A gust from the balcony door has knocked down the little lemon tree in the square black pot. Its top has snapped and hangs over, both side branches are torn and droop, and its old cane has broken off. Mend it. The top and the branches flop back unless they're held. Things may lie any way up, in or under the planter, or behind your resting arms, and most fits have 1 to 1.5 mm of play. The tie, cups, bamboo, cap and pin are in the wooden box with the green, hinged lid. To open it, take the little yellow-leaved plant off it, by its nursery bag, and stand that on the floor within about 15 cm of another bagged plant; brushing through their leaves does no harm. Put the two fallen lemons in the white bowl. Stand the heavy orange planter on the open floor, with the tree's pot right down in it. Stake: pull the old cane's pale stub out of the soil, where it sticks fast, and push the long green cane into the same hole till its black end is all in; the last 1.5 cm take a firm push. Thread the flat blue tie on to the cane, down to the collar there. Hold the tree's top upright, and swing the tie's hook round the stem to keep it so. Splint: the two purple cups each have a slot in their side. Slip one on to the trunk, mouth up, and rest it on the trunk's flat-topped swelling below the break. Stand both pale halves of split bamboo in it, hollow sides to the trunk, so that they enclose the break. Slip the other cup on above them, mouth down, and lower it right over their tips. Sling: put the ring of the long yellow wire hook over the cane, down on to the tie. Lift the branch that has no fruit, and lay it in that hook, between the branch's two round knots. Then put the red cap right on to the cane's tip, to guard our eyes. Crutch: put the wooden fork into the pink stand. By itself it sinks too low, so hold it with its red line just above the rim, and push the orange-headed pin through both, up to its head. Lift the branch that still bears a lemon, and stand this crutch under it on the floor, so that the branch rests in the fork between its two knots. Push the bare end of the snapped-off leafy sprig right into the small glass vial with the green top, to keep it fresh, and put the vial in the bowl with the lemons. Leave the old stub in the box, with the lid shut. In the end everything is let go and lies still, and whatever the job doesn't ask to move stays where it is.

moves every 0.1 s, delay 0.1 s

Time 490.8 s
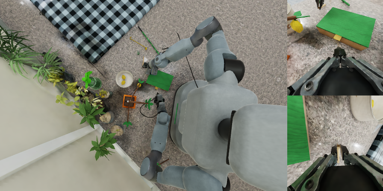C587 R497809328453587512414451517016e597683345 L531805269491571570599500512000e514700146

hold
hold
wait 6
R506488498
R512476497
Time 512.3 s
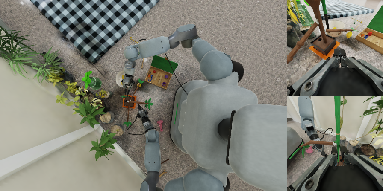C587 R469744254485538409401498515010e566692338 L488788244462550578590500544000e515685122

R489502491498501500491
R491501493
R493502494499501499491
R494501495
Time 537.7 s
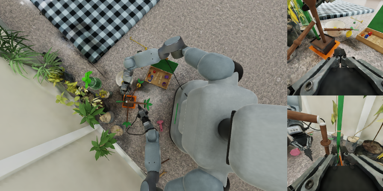C587 R460768246477530407403496523010e552699325 L488788244462551577590500545000e515686122

R509509500501488498492
R503509502502484498492
R503509503503484498492
R502509503502497498492
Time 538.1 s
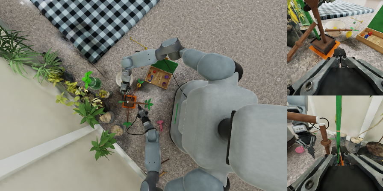C587 R462768245490530405400496509009e548699323 L488788244462551577590500545000e515686122

R502510503502511499492
R506509502501509499492
R509509501
R506509501
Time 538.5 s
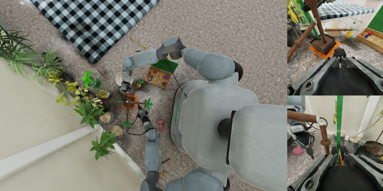C587 R461768246484530406401496516010e550699324 L488788244462551577590500545000e515686122

R506509501
R505509501
R505509501
R505509501
R505509501
R505509501
R505509501
R505509502
R505509501
R505509501
R503504501501500499492
R501499500500500500492
R501500500500500500520
R500500500500500500520
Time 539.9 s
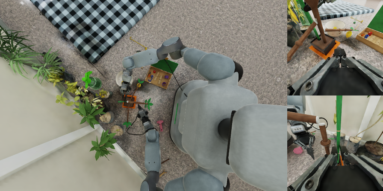C587 R461768246484530406401496515011e550699324 L488788244462551577590500545000e515686122

R500501500500500500516
R500501500500500500505
hold
hold
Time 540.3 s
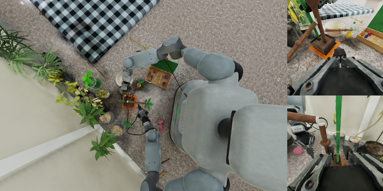C587 R461768246484530406401496516028e550698325 L488788244462551577590500545000e515686122

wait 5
R503496514
R506492528
R507495528502501500500
R508499518503501500500
R518503515506501498540
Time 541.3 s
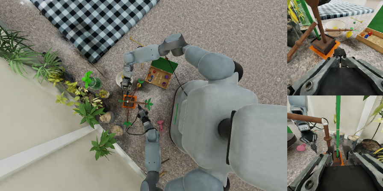C587 R463766255484531406401496516028e553696329 L488788244462551577590500545000e515686122

R525507521510501497540
R528508520510501497540
R528507516509501497540
R531508518510501497531
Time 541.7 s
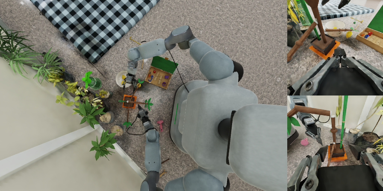C587 R472769263482544412402497518075e562691338 L488788244462551577590500545000e515686122

R531508520511501497518
R523505512507500497506
R523505511507500497500
R526509518510501497500
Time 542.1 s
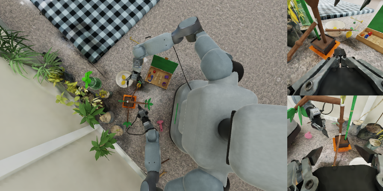C587 R481771271483555419402499520099e571684346 L488788244462551577590500545000e515686122

R531510522511501497500
R523506512507501498500
R523506512507501497500
R527508518510501497500
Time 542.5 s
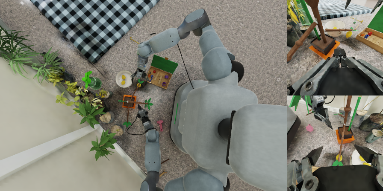C587 R491774279483566427402499522099e578676351 L488788244462551577590500545000e515686122

R531509522511501497500e520481510
R523506512507500497500e514489505
R521505513507501497500
R523506519510502498500
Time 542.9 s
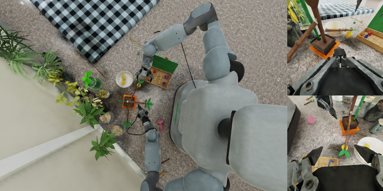C587 R500778286485576437403500523099e584670354 L488788244462551577590500545000e515686122

R530508523511502497500
R524506512507500497500
R523506513507500497500
R525507518509502497500
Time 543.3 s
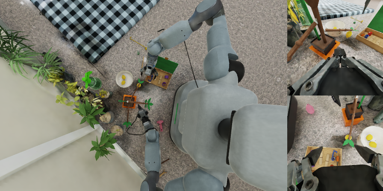C587 R509780294486584447403500525099e588662357 L488788244462551577590500545000e515686122

R532509522511502496500
R524507513507500497500
R523506513507500497500
R526508520510502497500
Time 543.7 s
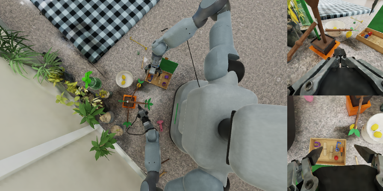C587 R518783302489590459404500527099e591656359 L488788244462551577590500545000e515686122

R531508521511502497500
R524506513507500497500
R520505510506500497500
R517505512506501498500
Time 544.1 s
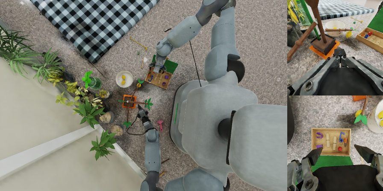C587 R527786310491595471404500529099e592650360 L488788244462551577590500545000e515686122

R518504510505501498500
R515504509505501498500
R512503507504500499500
R510502505503500499500
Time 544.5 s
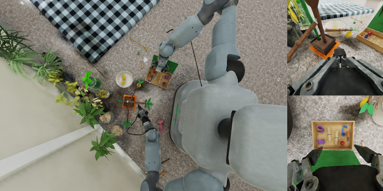C587 R532787314493597478405500531099e593648360 L488788244462551577590500545000e515686122

R509502505
R508502504502500499500
R508502505503500499500
R508502505503500499500
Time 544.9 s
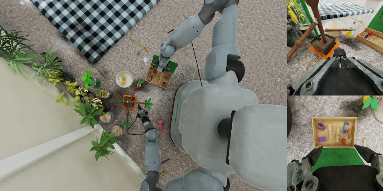C587 R535788316493598481405500531099e593647360 L488788244462551577590500545000e515686122

R507502503
R505501502
R503500501
hold
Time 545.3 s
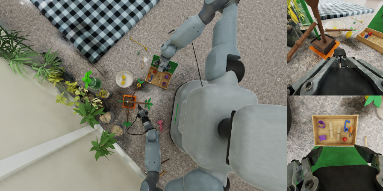C587 R536788317494598483405500531099e593647360 L488788244462551577590500545000e515686122

hold
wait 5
R498503497504493501460
R495505494508486503460
R493505487508484504460
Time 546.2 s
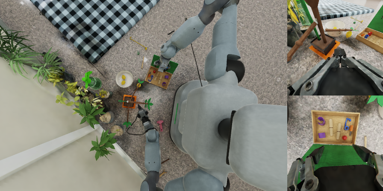C587 R536789318494599488403497524081e593648360 L488788244462551577590500545000e515686122

R494505488508484503479
R495505488508485502491
R494505489508485503500
R494505488508484503500
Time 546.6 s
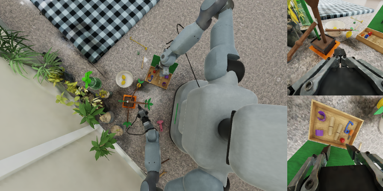C587 R534792315491600500400491499051e592655359 L488788244462551577590500545000e515686122

R495506489509484502500
R494506489508485502500
R494506489508485503500
R495506491509484503500e500522491
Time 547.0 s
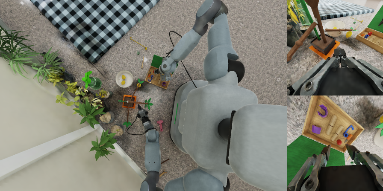C587 R531794312485598511404488474051e589663356 L488788244462551577590500545000e515686122

R497506489509484502500e501523490
R497507489508485502500
R496507489508485502500
R497507492509485502500
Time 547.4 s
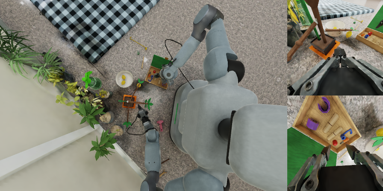C587 R528796308476595520414489451051e589671353 L488788244462551577590500545000e515686122

R496507492509485502500
R499505495505491501500e506514492
R498505495505492501500e509513492
R497505497507491501500
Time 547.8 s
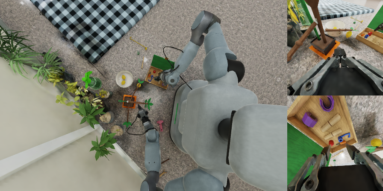C587 R527798306469591526425493435051e588677350 L488788244462551577590500545000e515686122

R499505494505491501500
R499505496505490501500
R497505496507490501500
R497505495507490501500e505512491
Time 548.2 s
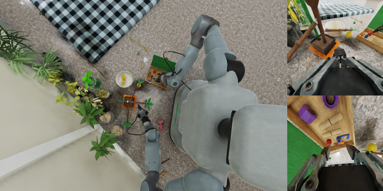C587 R525799304463588529435497424051e589680348 L488788244462551577590500545000e515686122

R498504497503494501500e507507494
R502503501
R499500502
R498500502
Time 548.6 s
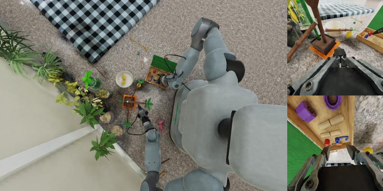C587 R525800303460587529441500420051e590683346 L488788244462551577590500545000e515686122

R498500502
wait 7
R496509503
R492517506
R491518508
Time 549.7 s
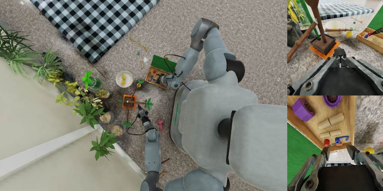C587 R524803304460587529440499420051e589684346 L488788244462551577590500545000e515686122

R492514507
R494511505501499500500
R497506502
R497505502
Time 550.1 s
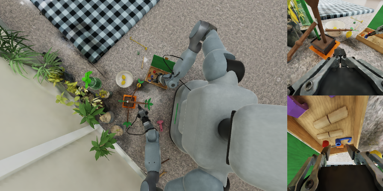C587 R521808306459586530441500419051e588686344 L488788244462551577590500545000e515686122

R497506501e504504496
R497507502e505505496
R498507502
R498507502
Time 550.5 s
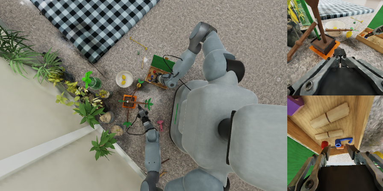C587 R520810307459586530441500419051e589688343 L488788244462551577590500545000e515686122

R498506501
R499503501500500499494
R499501500500500500494
R498500500500500500488
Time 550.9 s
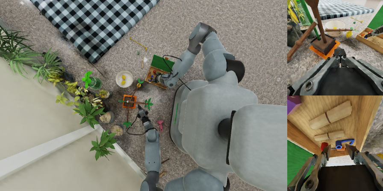C587 R519812307460587530441500419048e589688342 L488788244462551577590500545000e515686122

R499500499500500500488
R499500499500500500488
R500500499500500500488
R500500500500500500488
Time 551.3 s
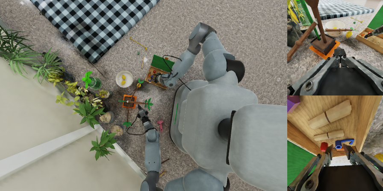C587 R519812307460587530441500419033e589689342 L488788244462551577590500545000e515686122

R500500500500500500488
R500500500500500500488
R500500500500500500488
R500500500500500500489
